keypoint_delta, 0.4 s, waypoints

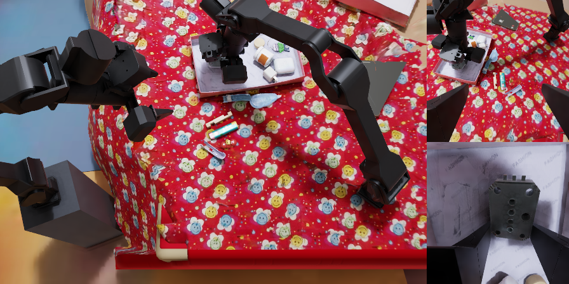R 20 890 578, -15 98 15, -11 -17 98, 38. L -116 649 348, 70 66 28, 38 -2 -93, 86. Camera 934, -2 94 35, 100 2 0

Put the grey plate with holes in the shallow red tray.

R499501501500499505500501496 L500500500502500496498500504
